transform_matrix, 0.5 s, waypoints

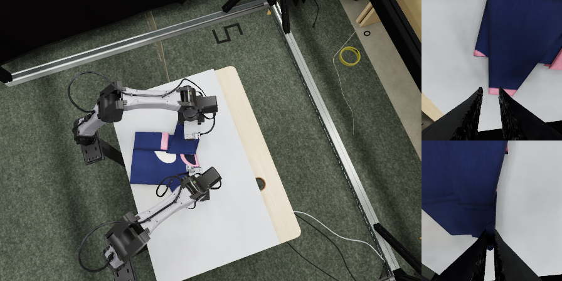R 358 -121 35, 0 -1 -100, 97 -26 0, 12. L 435 165 49, 0 0 -100, -97 25 0, 29. Camera 383 -209 1218, 8 23 -97, 94 -33 0
right matrix: 0.256 0.967 -0.003 0.358 0.967 -0.256 -0.009 -0.121 -0.009 -0.001 -1.000 0.035; gripper: 0.012
left matrix: -0.246 -0.969 -0.005 0.435 -0.969 0.246 0.002 0.165 -0.001 0.005 -1.000 0.049; gripper: 0.029

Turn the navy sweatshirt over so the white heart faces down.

right matrix: 0.256 0.967 -0.012 0.358 0.967 -0.256 -0.003 -0.122 -0.006 -0.010 -1.000 0.035; gripper: 0.000
left matrix: -0.257 -0.966 -0.013 0.437 -0.966 0.257 0.004 0.165 0.000 0.014 -1.000 0.020; gripper: 0.030
